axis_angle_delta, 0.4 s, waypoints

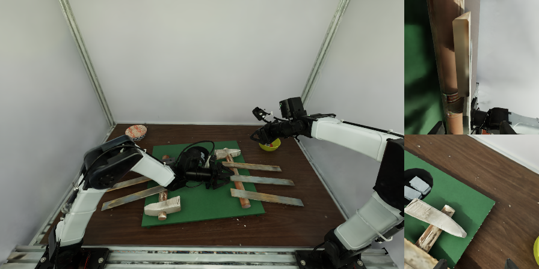R 413 -229 194, 56 49 -67, 66 -75 0, 46. L 272 -107 84, 9 -97 -24, 3 -24 97, 46. Camera -167 7 665, 77 0 -63, 1 -100 1

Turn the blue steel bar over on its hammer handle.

right position: 0.0 0.0 0.0; rotation: -0.18 0.98 -0.09 0.1; gripper: 4.6
left position: 0.2 -0.8 -0.6; rotation: -0.84 -0.52 0.14 1.1; gripper: 3.0
